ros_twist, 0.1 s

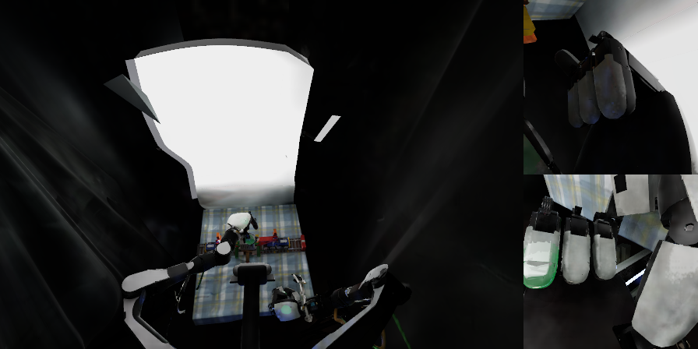R 278 -95 16, 32 13 -94, 36 -93 0, 34, tips 52 108 66, 60 49 71, 27 85 -6, 44 78 -15, 57 75 -29. L 496 -5 144, 6 -85 -52, 100 3 8, 34, tips 37 -102 73, 42 -46 79, 19 -77 4, 34 -75 -9, 48 -74 -22. Camera -47 -45 1183, 64 0 -77, -3 -100 -3

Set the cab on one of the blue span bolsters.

right_twist: {linear: {x: 0.000, y: 0.014, z: 0.169}, angular: {x: 0.03, y: 0.00, z: 0.03}}
right_gripper: {position: 0.020}
right_thumb: {thumb_x: 0.000, thumb_y: 0.000, thumb_z: 0.000}
right_index: {index_x: 0.000, index_y: 0.000, index_z: 0.000}
right_middle: {middle_x: 0.000, middle_y: 0.000, middle_z: 0.000}
right_ring: {ring_x: 0.000, ring_y: 0.000, ring_z: 0.000}
right_little: {little_x: 0.000, little_y: 0.000, little_z: 0.000}
left_twist: {linear: {x: -0.055, y: 0.005, z: 0.166}, angular: {x: -0.62, y: 0.16, z: -0.18}}
left_gripper: {position: 0.042}
left_thumb: {thumb_x: -0.001, thumb_y: -0.011, thumb_z: 0.002}
left_index: {index_x: 0.000, index_y: 0.000, index_z: 0.000}
left_middle: {middle_x: 0.000, middle_y: 0.000, middle_z: 0.000}
left_ring: {ring_x: 0.000, ring_y: 0.000, ring_z: 0.000}
left_little: {little_x: 0.000, little_y: 0.000, little_z: 0.000}
